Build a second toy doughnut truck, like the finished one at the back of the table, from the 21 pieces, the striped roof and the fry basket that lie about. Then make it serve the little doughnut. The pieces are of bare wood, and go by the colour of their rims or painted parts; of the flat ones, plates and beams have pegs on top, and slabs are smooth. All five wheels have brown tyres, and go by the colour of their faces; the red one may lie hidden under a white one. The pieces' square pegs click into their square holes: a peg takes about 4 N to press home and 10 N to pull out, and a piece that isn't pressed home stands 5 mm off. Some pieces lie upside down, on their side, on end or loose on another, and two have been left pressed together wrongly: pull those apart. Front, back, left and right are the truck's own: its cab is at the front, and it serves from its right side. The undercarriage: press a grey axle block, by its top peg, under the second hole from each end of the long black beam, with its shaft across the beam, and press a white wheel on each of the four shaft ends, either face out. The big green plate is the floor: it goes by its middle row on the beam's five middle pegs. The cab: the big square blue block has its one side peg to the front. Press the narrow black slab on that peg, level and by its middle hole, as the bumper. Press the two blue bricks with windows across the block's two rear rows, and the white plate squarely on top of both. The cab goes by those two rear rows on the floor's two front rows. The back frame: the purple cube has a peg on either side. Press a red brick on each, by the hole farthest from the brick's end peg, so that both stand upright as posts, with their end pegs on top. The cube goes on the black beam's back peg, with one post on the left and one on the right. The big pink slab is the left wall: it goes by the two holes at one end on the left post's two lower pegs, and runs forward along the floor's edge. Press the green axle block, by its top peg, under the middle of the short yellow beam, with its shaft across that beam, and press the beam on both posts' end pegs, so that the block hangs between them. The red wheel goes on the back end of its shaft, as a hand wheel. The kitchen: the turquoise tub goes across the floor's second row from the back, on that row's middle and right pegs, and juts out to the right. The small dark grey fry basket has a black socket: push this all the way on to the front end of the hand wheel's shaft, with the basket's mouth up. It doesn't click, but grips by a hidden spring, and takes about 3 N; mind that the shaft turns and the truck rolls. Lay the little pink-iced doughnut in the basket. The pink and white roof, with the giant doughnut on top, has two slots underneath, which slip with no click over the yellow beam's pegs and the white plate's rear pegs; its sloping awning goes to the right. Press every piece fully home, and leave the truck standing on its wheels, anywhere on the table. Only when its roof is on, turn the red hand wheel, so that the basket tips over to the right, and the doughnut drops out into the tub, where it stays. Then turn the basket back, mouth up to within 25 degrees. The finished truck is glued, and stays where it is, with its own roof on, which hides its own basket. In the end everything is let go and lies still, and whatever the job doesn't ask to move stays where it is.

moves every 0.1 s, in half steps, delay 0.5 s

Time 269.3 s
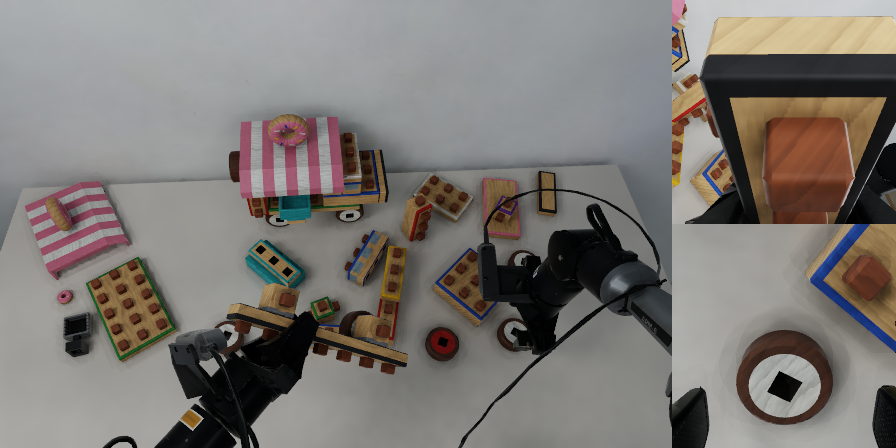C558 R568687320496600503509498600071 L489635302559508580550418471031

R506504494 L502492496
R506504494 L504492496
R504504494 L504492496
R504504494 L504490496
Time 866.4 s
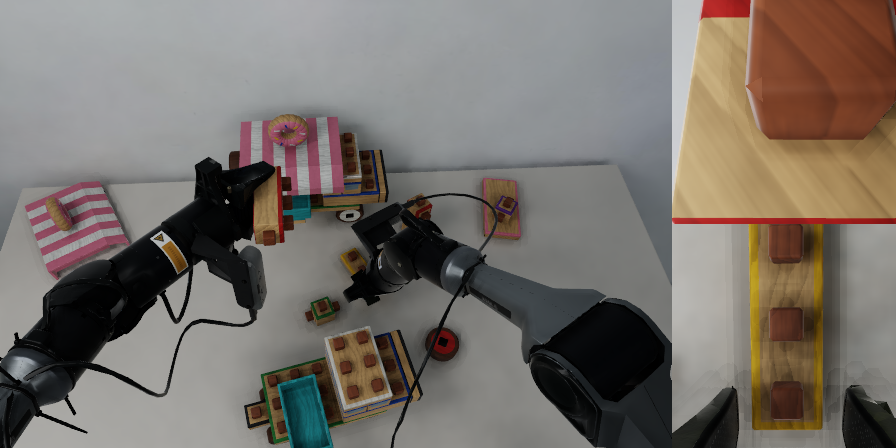C558 R512693340484596525585500553045 L478621341564515575500598481031

R504494494
R504494494
R502494494
R502496494
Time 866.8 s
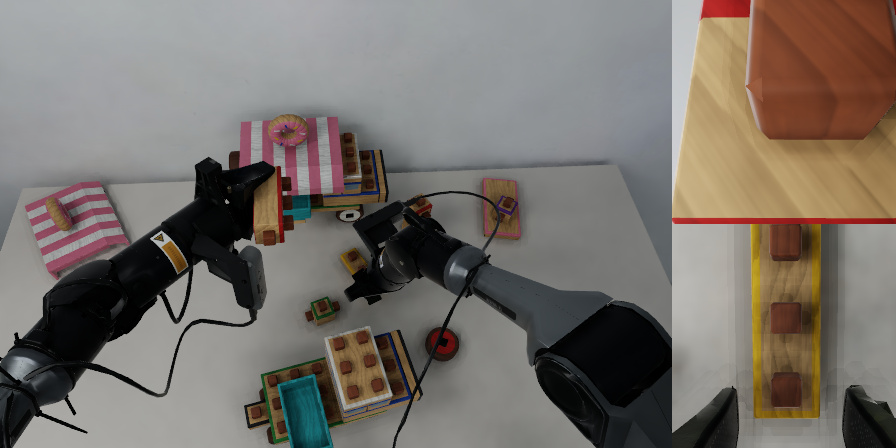C558 R512692339485596525585500553045 L478621341564515575500598481031

R502494494
R502494494
R502494494
R502494494
R502494494
R502494494
R502496496
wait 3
R501480510502504500500
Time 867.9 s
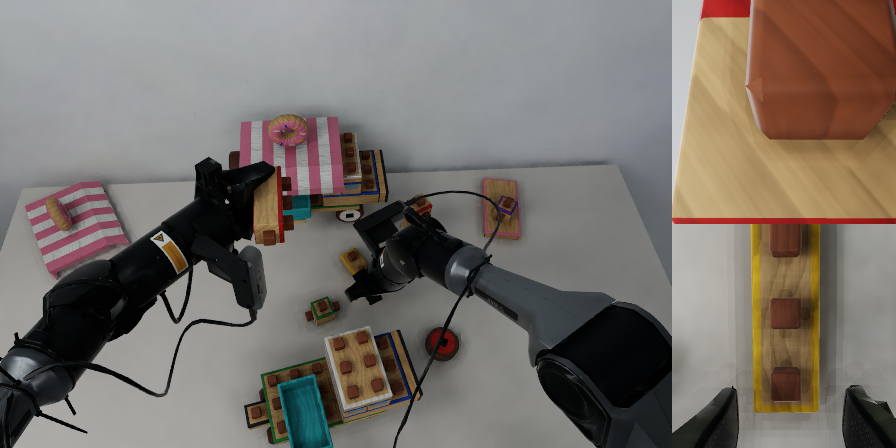C558 R513691339485596524585500553045 L478621341564515575500598481031

R503462520506506502500
R508426538512514507500
R513396555516520509500
R533386566518530507507
R546388569518536505507
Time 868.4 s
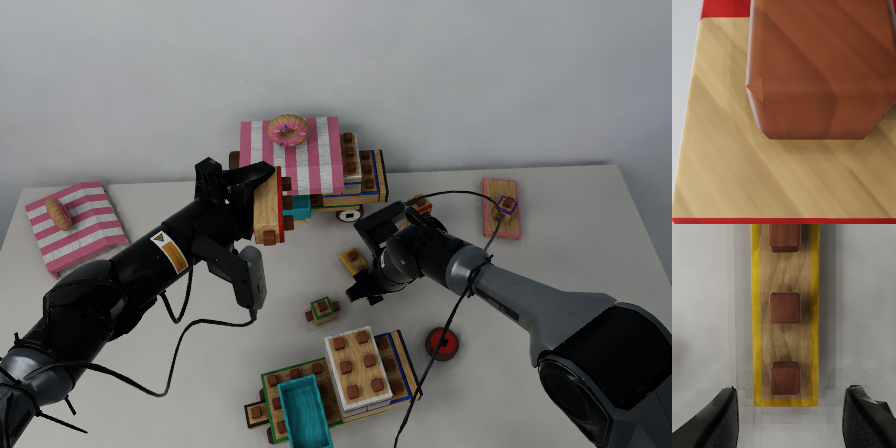C558 R513691338485596524585500553045 L478621341564515575500598481031

R561414563516542503500
R567436558514544503500
R552460543510534503500
R554472541508536502500
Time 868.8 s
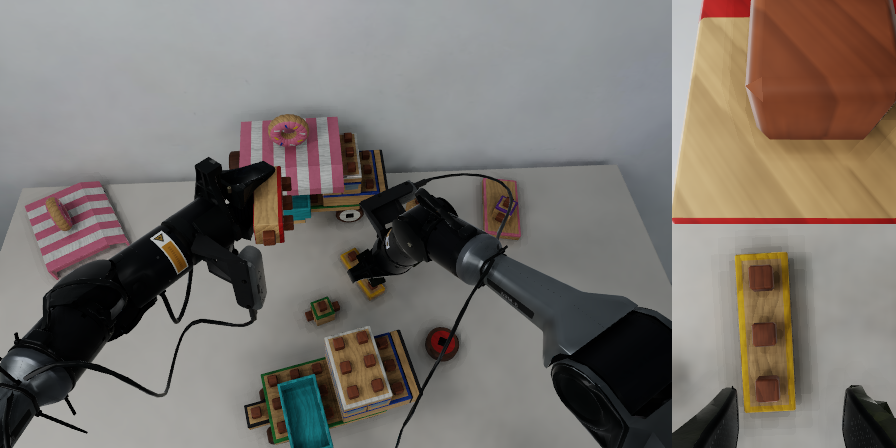C558 R514677345484594531589500546048 L478621341564515575500598481031

R560474545508540502500
R573476550510546501500
R579480552512548501500
R584488549512548501500
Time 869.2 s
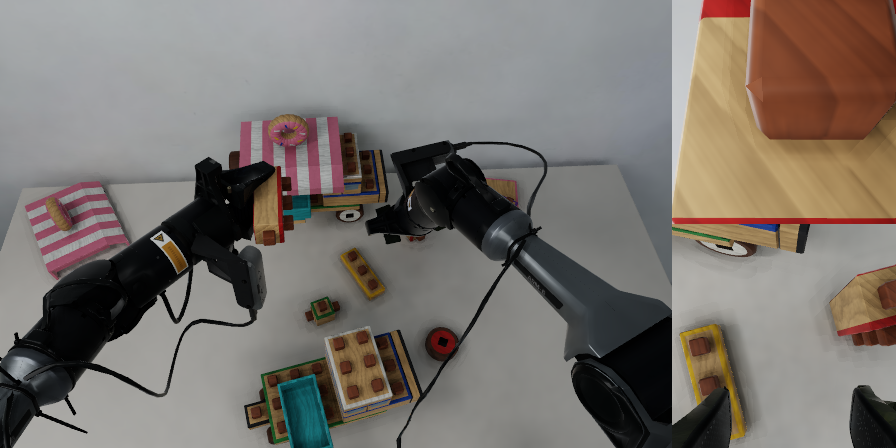C558 R524666355492591541597499523051 L478621341564515575500598481031

R584490547512550501500
R584486545512550503500
R584484543514548503500
R586490541514548503500
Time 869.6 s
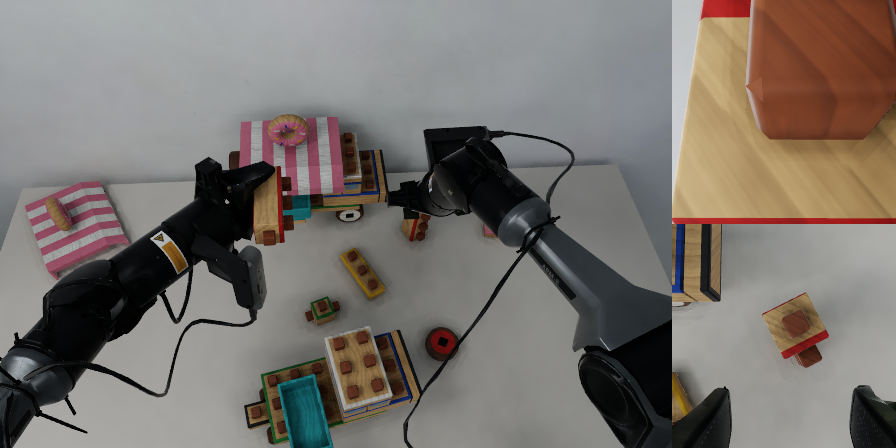C558 R535661363501588547600499499051 L478621341564515575500598481031

R588498539514548501500
R561504527508534500500
R551528521504526498500
R547550517500522498500
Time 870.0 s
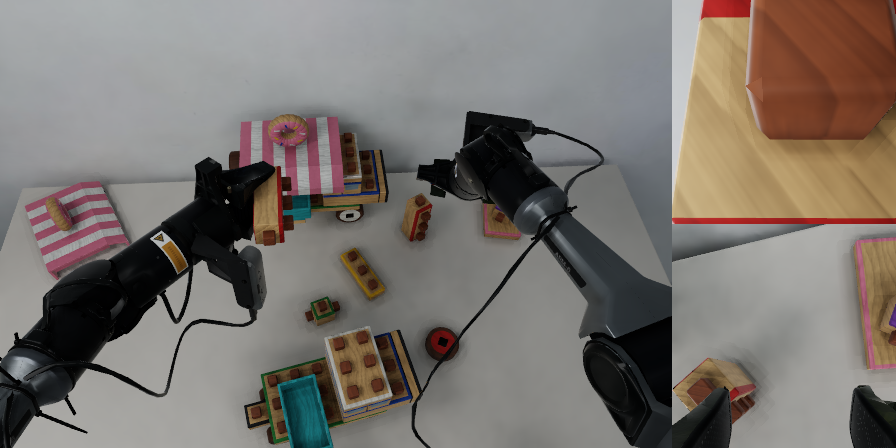C558 R549659370513585551596501473051 L478621341564515575500598481031

R551564517500522498500
R544576510498516500500
R532576506496508500500
R520568505496504500500
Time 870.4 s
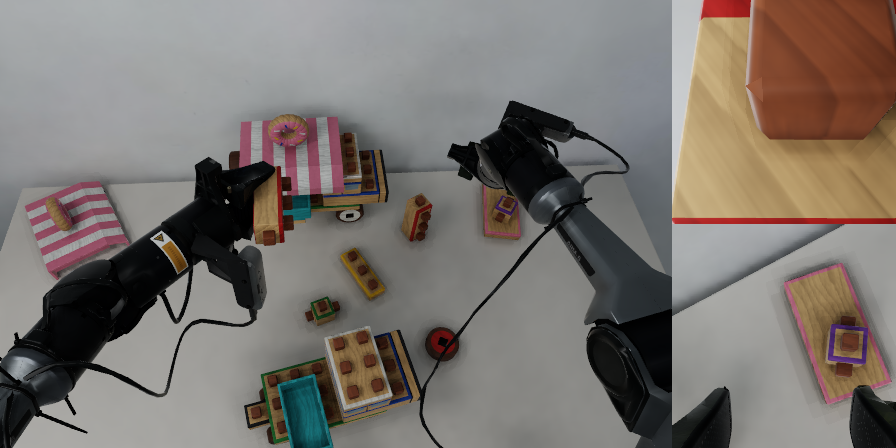C558 R559660373523583550589503455051 L478621341564515575500598481031

R512558505
R508538506
R506532508500500500500
R506530508
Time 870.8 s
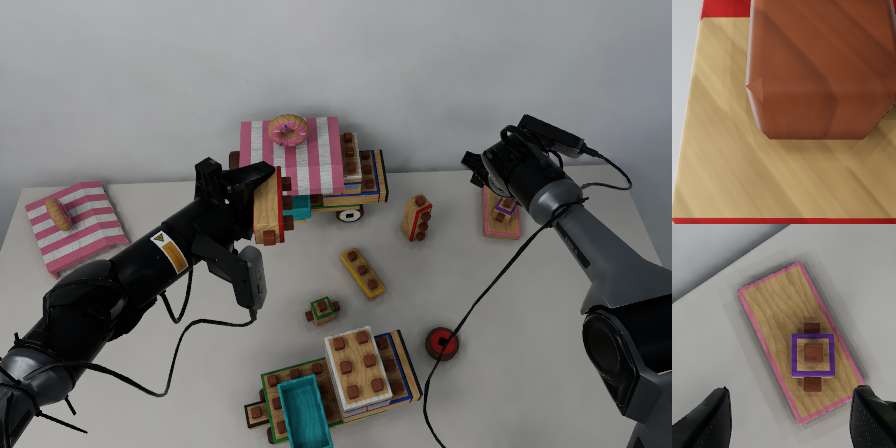C558 R566670374527585546584502446051 L478621341564515575500598481031

R508530508
R506530508500500500500
R506528508
R505526510
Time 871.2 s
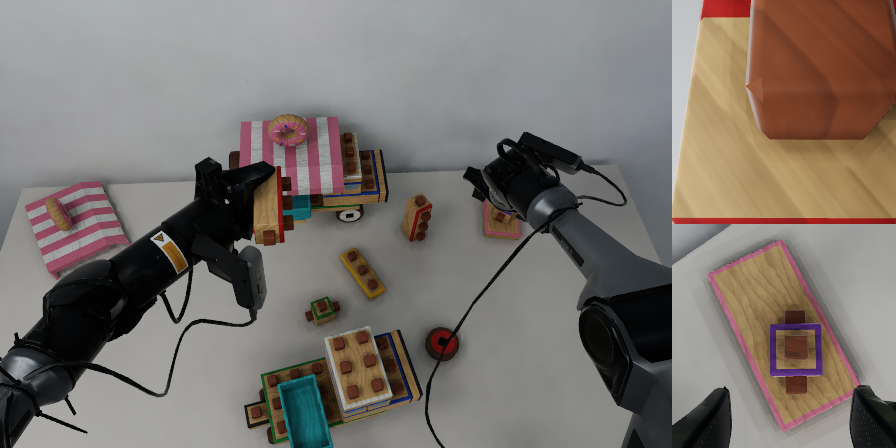C558 R567677373528586544584500446051 L478621341564515575500598481031

R505524510
R505522512
R503518510
R502514508
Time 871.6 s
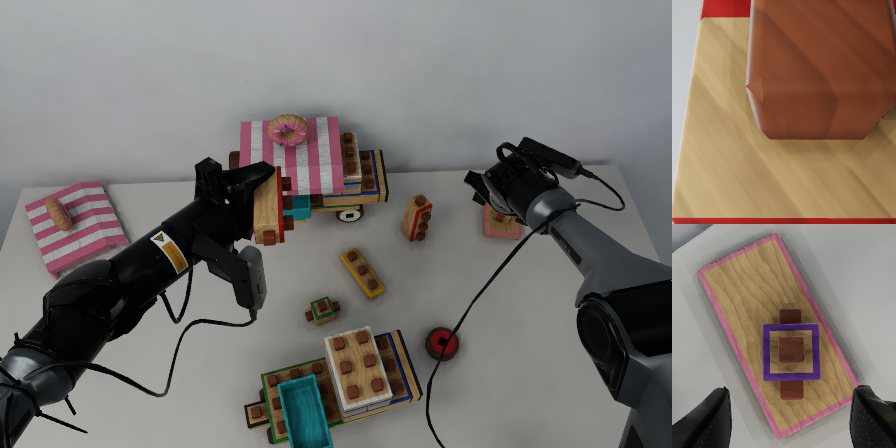C558 R568681374528586543584500445051 L478621341564515575500598481031

R502510506
R502508506
R502508506
R500508506
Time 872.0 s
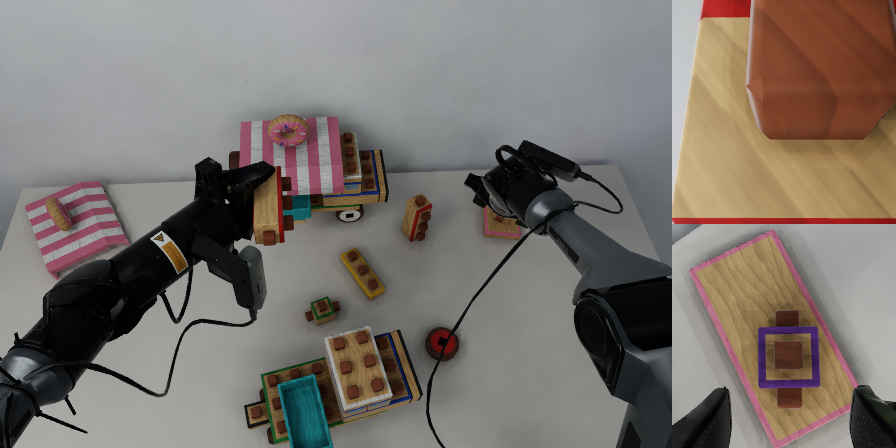C558 R569683374528586543584500445051 L478621341564515575500598481031

R500508506
R500508506
R500506504
R500506504
R500506504
R500504504
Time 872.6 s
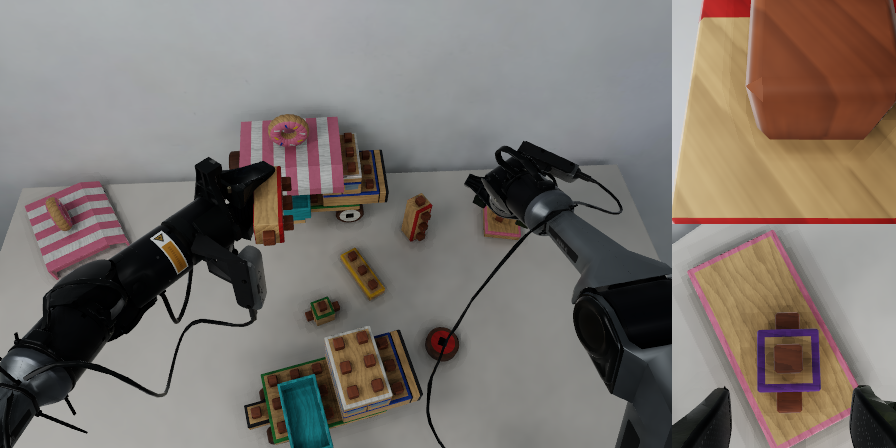C558 R569683375528586543584500445051 L478621341564515575500598481031

R500506504
R500506504
R500506504
R500506504
R500506504
R500504502
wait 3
R502504502 L502508492494502494490
R504510506 L503516484491502489490
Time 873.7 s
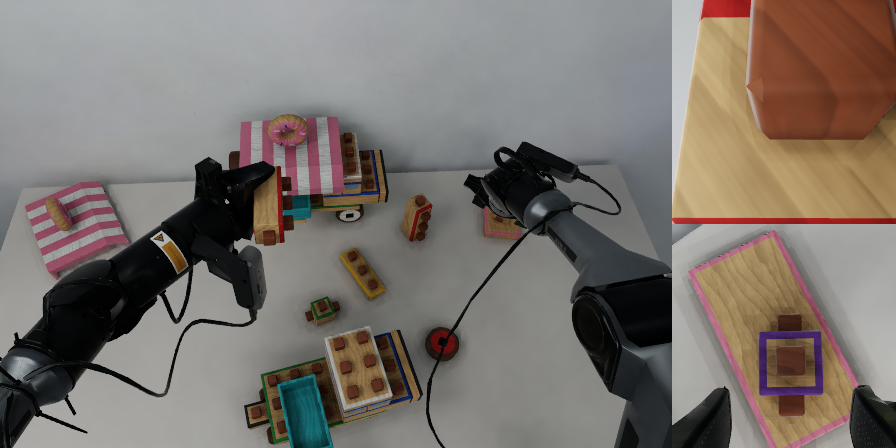C558 R569684375528586543584500446051 L478621341564515575500598481031

R507518510 L506530468481504481490
R511524515 L508542456473506473490
R511526519 L511548449468508466490
R509524521 L511548445466506464490
R507516520 L509544442466506464490
R505510520 L507542442464506464490
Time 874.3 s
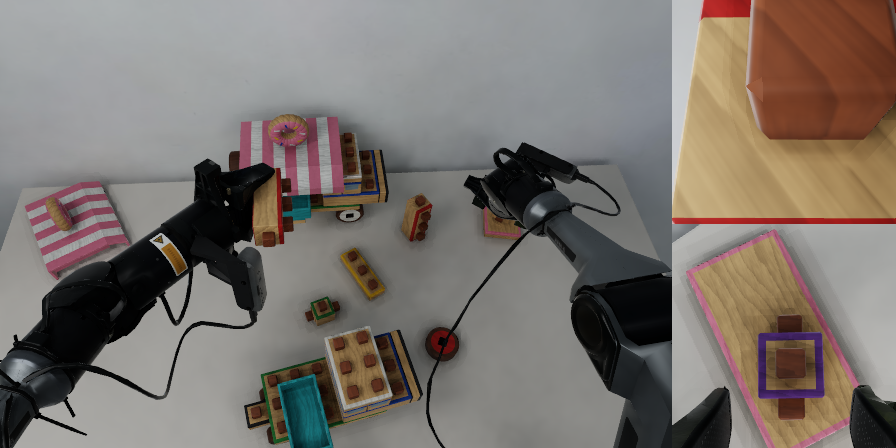C558 R570685375528586543584500446051 L478622339564515575503597478031

R503506516 L507542440464506462490
R501502514 L507540440464504462490
R499498512 L505538442466502462490
R499494510 L503536442466502462490
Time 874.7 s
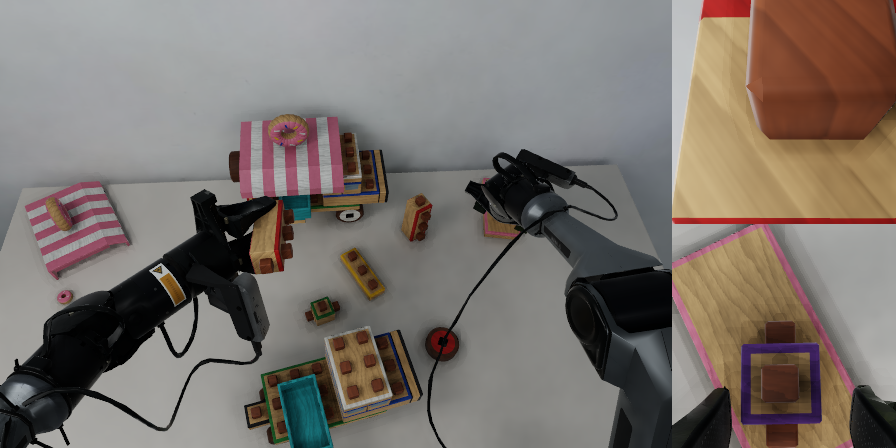C558 R572691377528586542584499446051 L479629331569517571518591461031

R499492510502500500460 L503534444466502464490
R500490508504500500460 L503530444468504466490
R500492508502500500464 L505526452472502470490
R500492506502502500470 L502522458475502473490
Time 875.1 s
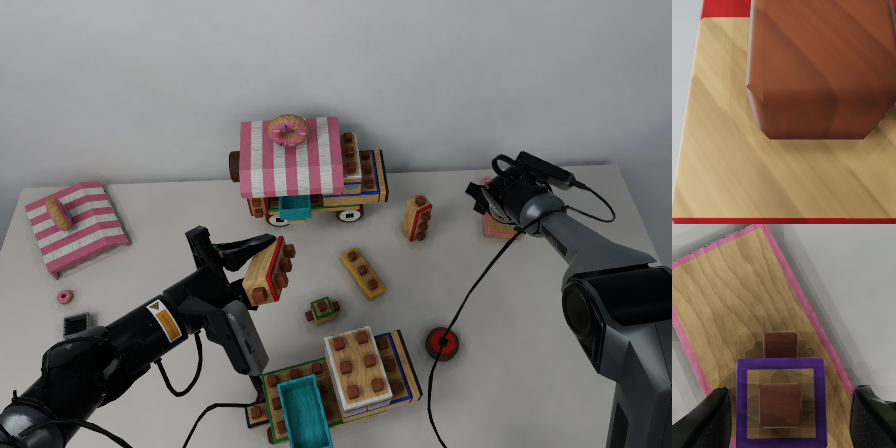C558 R572693378528586542584499446051 L479636322573517567532577445031

R500492506502500500470 L502516468481500479490
R500492506502500500470 L501512472487502483490
R500492506502500500515 L503506482491502487490
R500492506502500500515 L503504486494502492490
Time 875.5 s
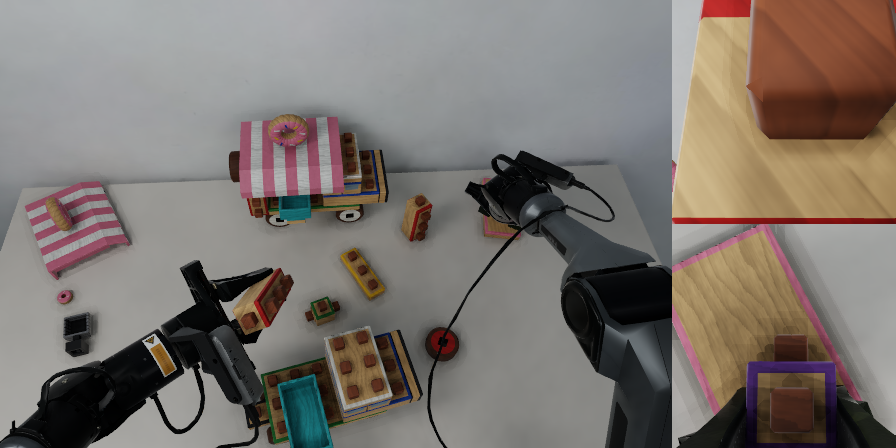C558 R572693378528586543584499446031 L479641314575516564544561433031

R500492506502500500513 L503502490496502494490
R500494504 L502504492496502494490
R500496502 L502504492
L502504492
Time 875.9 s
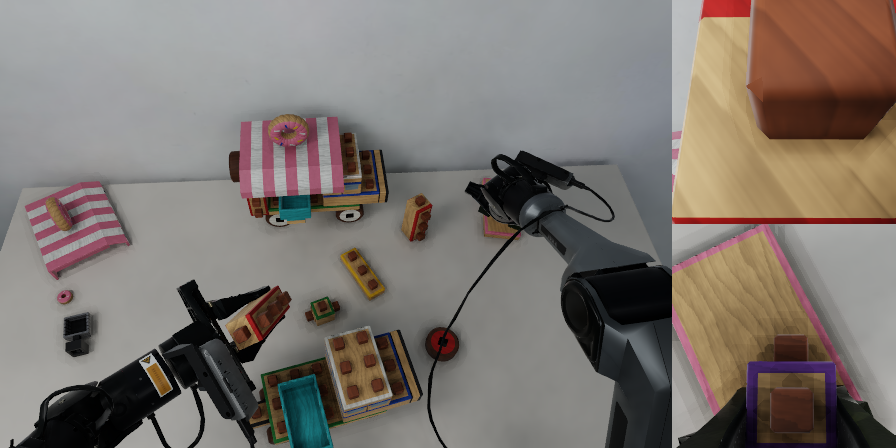C558 R572693378528586543584499446038 L479643310576514563549552429031

L502506494
L502506494
L502506494
L502506494
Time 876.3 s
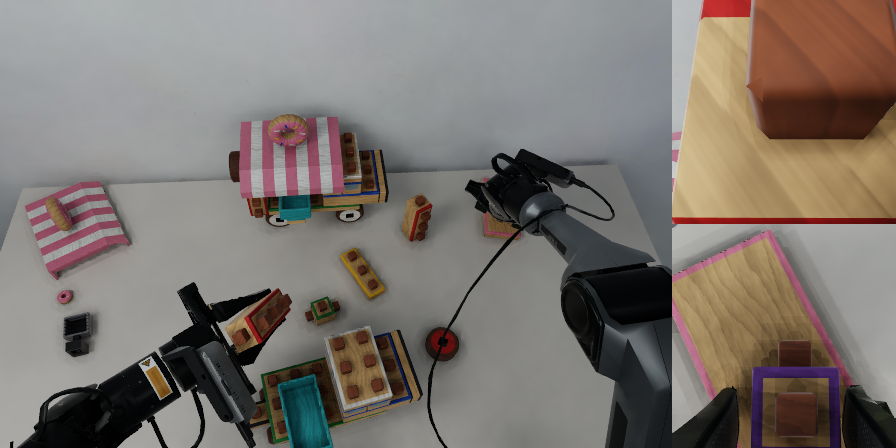C558 R572693379528586543584500446044 L479643310577514563549551429031

R498490496 L502506494
R494480492 L502506494
R483458485504500500508 L502506494
R473436479506498500508 L502504496
R455430488516490505522
R442434499524482505519
R452456503522484505509
R443456509526480507519
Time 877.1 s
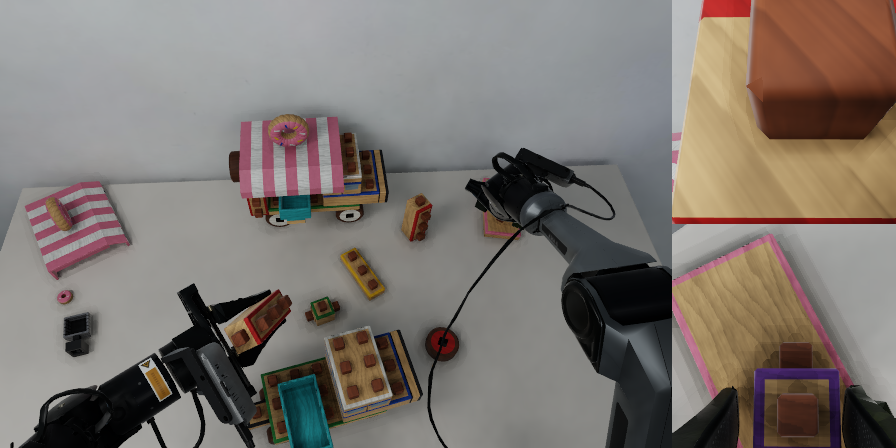C558 R572690379528585545584501446048 L479643309577513562549550429031

R433450508528478509518
R442458505524480509509
R434452500524478509500
R430450492523476511500
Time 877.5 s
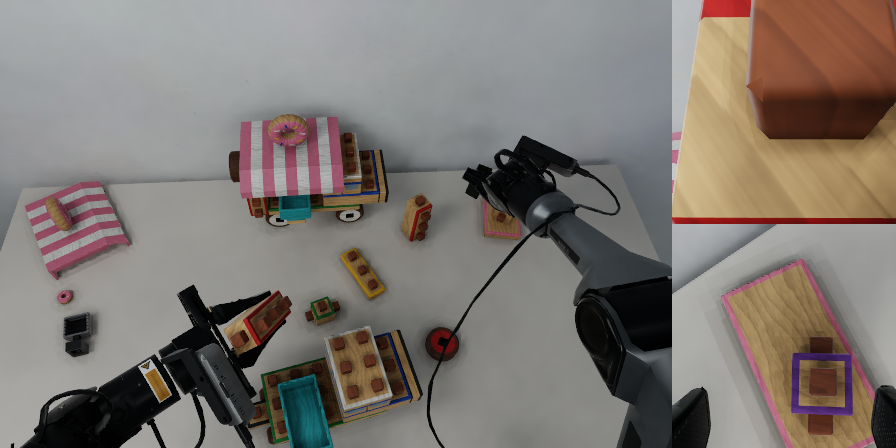C558 R566679379524580555587508451070 L479643309577513562550549429031

R434454490520476509500
R431452480520476509500
R430452468518474509500
R426452458517474511500
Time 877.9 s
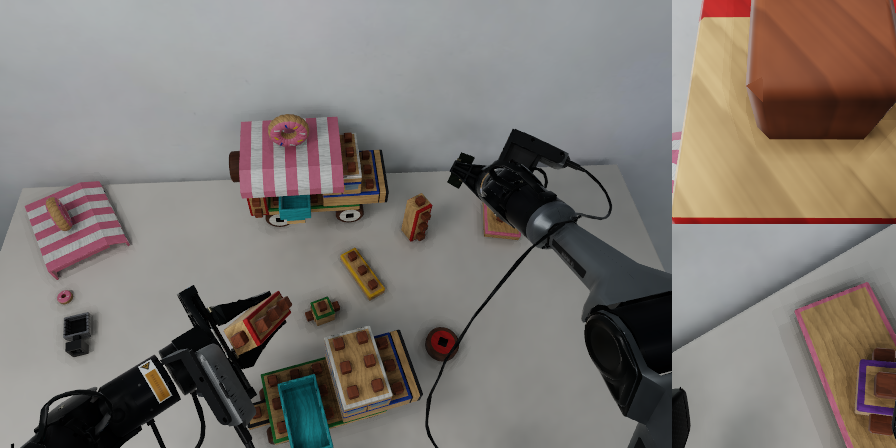C558 R557671380513572568591520462087 L479643309577513562550549428031

R420450462519470513500
R414452465519468517500
R427462474515472515500
R425462480515472517500
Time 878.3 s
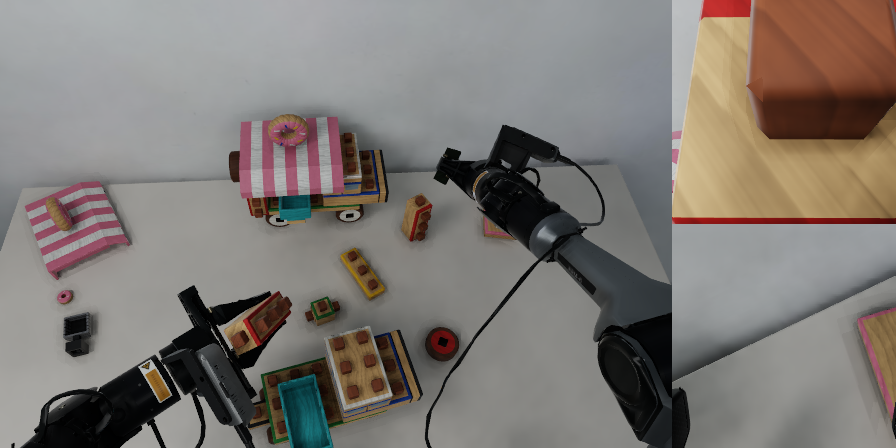C558 R549664378502565576593527474087 L479643309577513562550549428031

R419460484517470521500
R435468486513474517500
R431464482515472519500
R427458478515470521500
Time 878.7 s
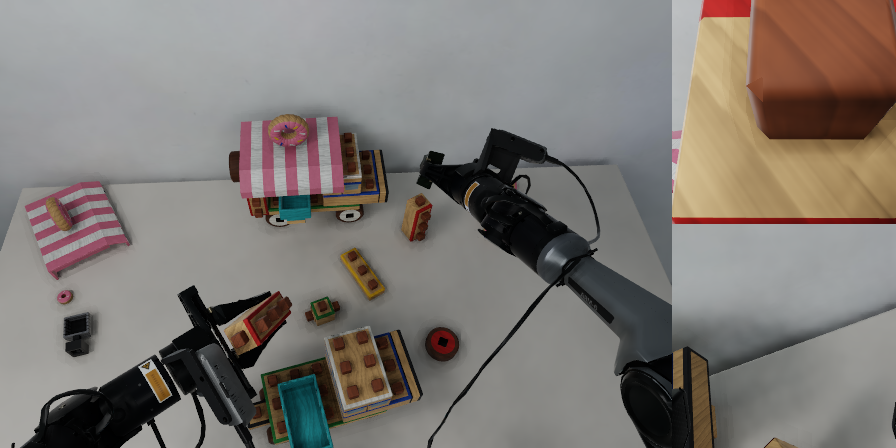C558 R538656373486557581593536491087 L479643309577513562550549428031

R437466479513476517500
R436464467511474517500
R432462454511470515500
R436464453509472515500
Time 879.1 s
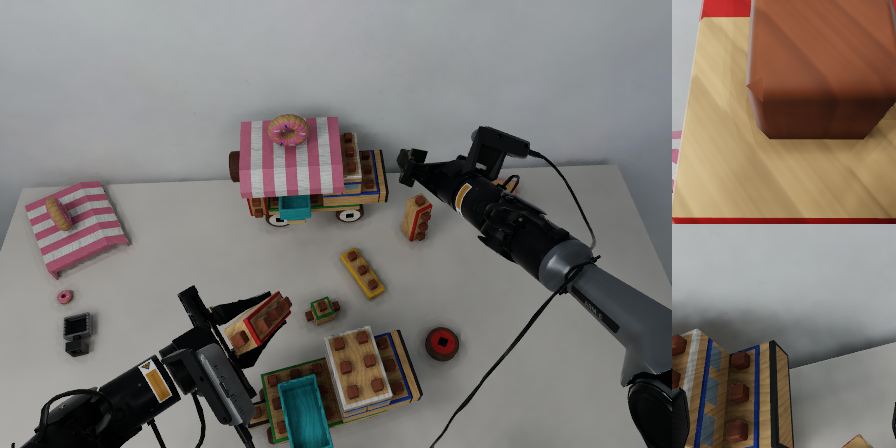C558 R527650372468547583589546508087 L479643309577513562550549428031

R439470439507472512500
R444476425503472510500
R444480415501472510500
R457486436502478506500
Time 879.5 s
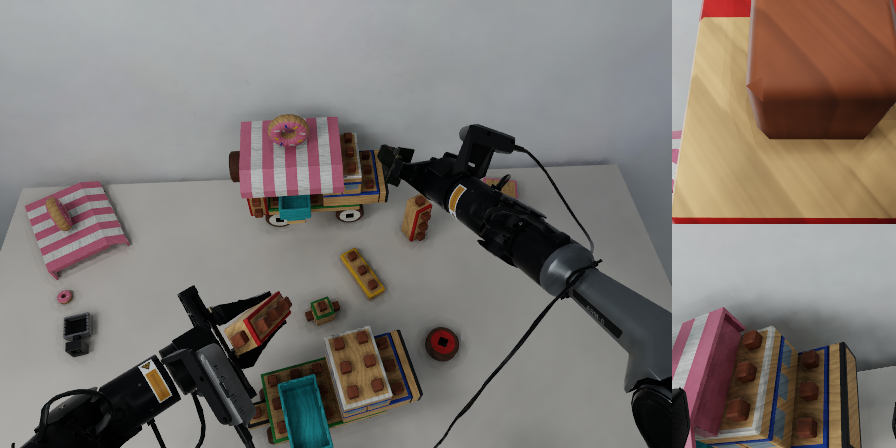C558 R520644369456539581583552520087 L479643309577513562550549428031

R459486434502478506500
R458486428502474508500
R451484413499470510500
R459488434500476508500
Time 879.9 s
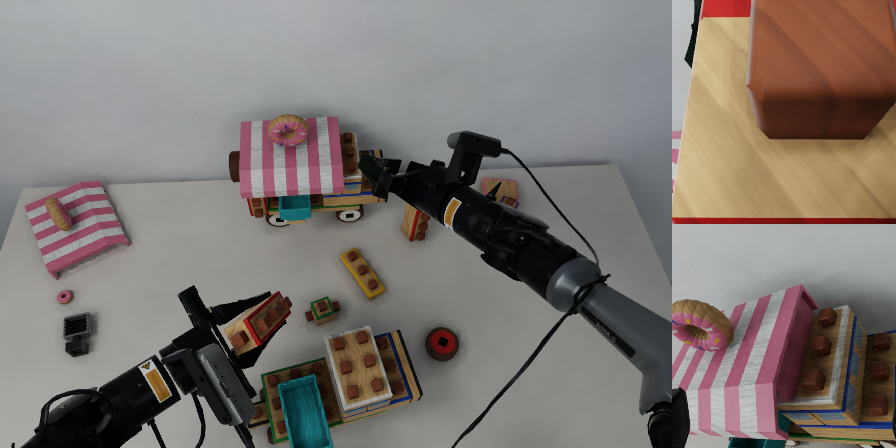C558 R511639358442533574575556534087 L479643309577513562550549428031

R462486432500476508500
R462486424499474510500
R457484410499470512500
R466488430499476510500
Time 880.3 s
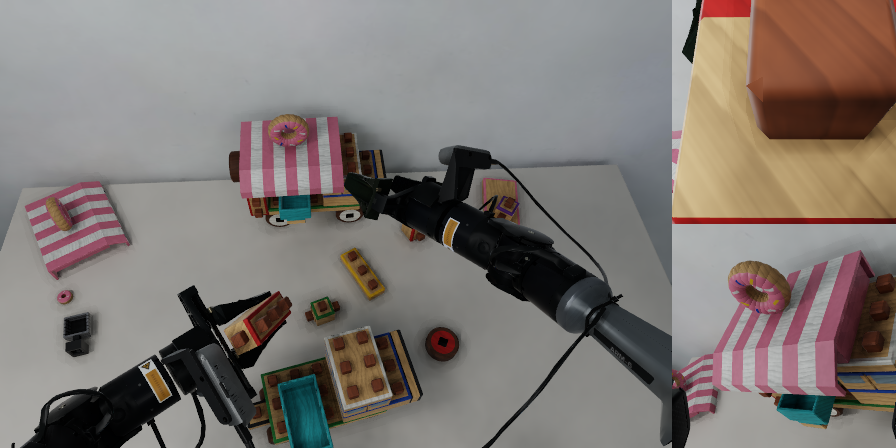C558 R506637348432530567568559543087 L479643309577513562550549428031

R470490428498474508500
R470490422497472510500
R465488406495468510500
R465488398495466510500
